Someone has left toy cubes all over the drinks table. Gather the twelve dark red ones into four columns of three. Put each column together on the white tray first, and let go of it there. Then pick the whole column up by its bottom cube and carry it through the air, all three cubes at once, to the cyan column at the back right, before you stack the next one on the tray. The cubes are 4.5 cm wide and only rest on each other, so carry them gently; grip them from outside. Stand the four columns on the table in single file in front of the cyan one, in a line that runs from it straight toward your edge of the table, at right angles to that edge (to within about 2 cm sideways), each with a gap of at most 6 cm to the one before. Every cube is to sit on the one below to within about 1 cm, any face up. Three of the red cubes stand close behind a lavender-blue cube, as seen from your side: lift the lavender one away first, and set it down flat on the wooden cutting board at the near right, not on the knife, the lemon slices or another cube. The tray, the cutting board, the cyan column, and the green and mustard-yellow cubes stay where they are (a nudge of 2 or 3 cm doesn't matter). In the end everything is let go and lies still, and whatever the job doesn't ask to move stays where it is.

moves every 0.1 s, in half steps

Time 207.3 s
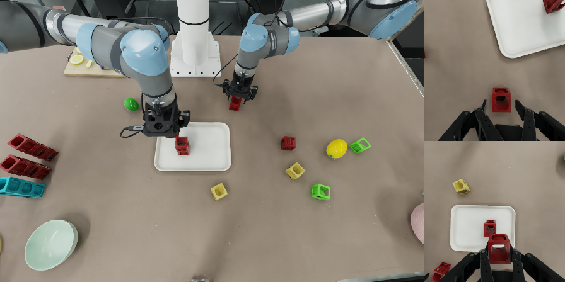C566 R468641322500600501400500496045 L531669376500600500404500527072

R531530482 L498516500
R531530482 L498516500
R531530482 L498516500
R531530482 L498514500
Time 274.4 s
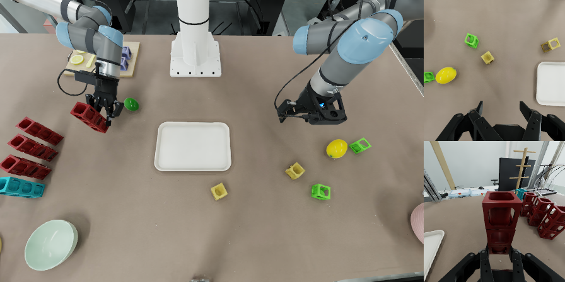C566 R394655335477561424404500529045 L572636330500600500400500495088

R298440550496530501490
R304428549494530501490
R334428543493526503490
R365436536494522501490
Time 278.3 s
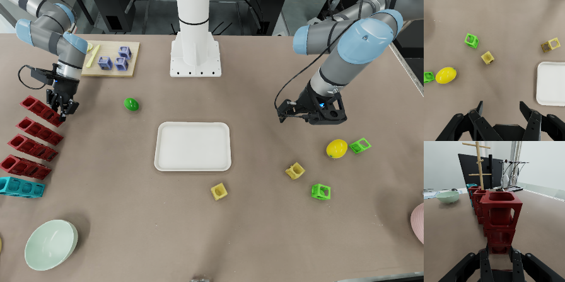C566 R344668346462558428411499546045 L572636330500600500400500495088

R479540503
R484536502
R490534500
R494528499
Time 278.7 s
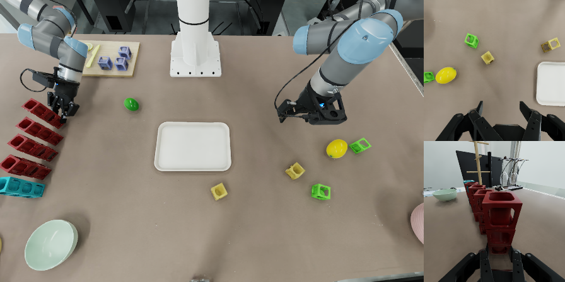C566 R341673347462558428411499546045 L572636330500600500400500495088

R498524500
R500518500
R502512498
R502508498500498498517
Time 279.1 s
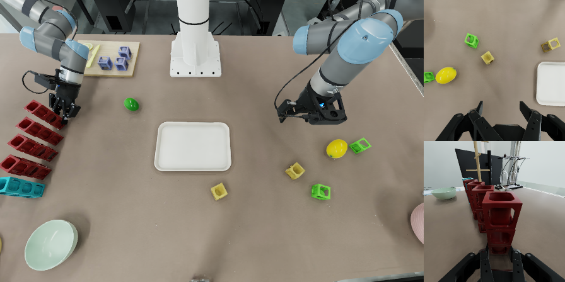C566 R341675347462558428411500546045 L572636330500600500400500495088

R502504498500498498517
R502502498500498498517
R500502498500500500517
R498502500500500500515
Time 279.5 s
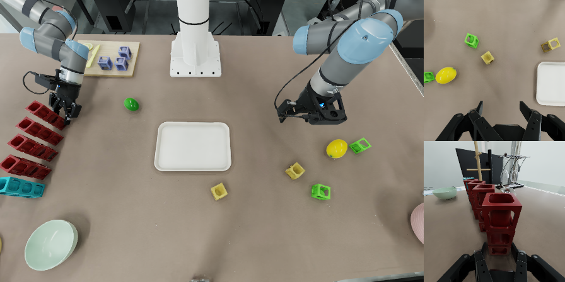C566 R342675347463558427411500546062 L572636330500600500400500495088

hold
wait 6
R505492509
R508486515
R514480524500500500510
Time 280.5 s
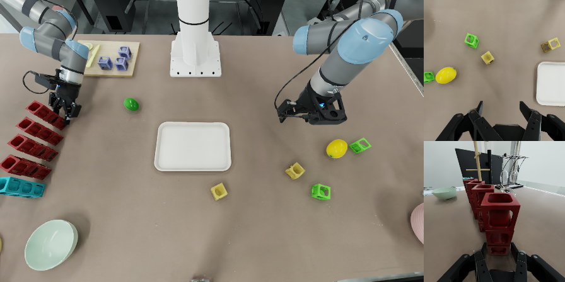C566 R341675347462558428411500546062 L572636330500600500400500495088

R516476529500500500510
R517474533500500500510
R519472533500500500510
R519472535500500500518
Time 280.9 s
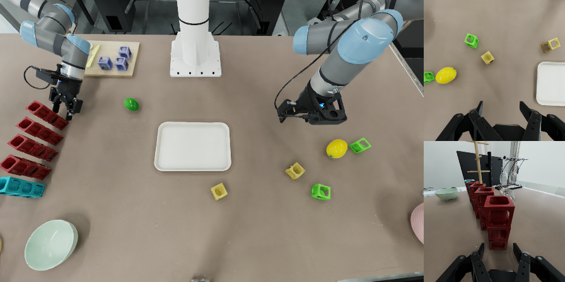C566 R343672351462558428411500546072 L572636330500600500400500495088

R519472535500500500516
R519472535500500500516
R519472535500498500516
R516468529
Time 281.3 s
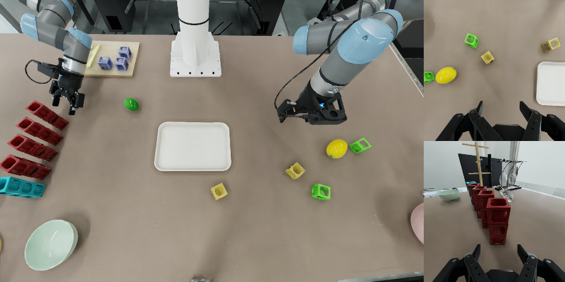C566 R346669355462558428411500546087 L572636330500600500400500495088

R513464524
R508460515
R505458509
R503456505
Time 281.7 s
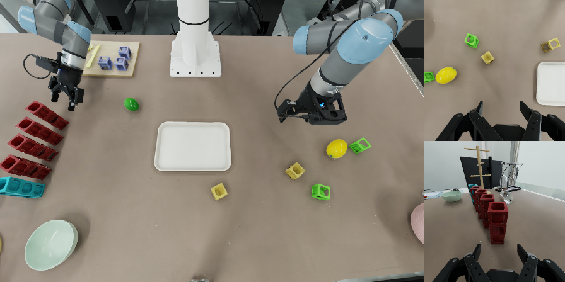C566 R347664357463558427411500546087 L572636330500600500400500495088

R502454502
R502464502
R502474502
R502486502
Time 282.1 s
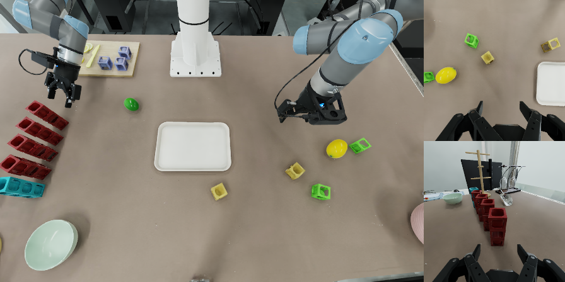C566 R347660357463558427411500546087 L572636330500600500400500495088

R502492502
R502496500
hold
hold
